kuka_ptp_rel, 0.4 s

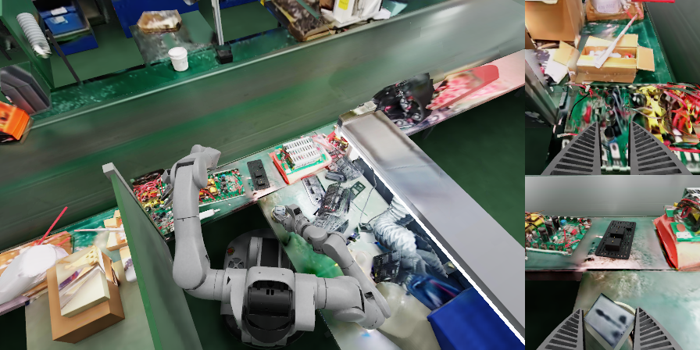R joints -93 -38 -12 -147 57 -67 -24, 461 -38 57, 66 44 -61, 55 -83 -1, 61. L joints -35 12 173 -78 121 -53 63, 433 517 120, -35 59 -73, 86 51 0, 34. Camera -200 15 1346, 56 3 -83, 7 -100 1

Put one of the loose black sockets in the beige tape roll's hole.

R: PTP_REL {A1 -0.06, A2 -3.40, A3 -2.14, A4 0.86, A5 0.93, A6 4.32, A7 -1.24}
R: GRIP(75.6)
L: GRIP(35.6)
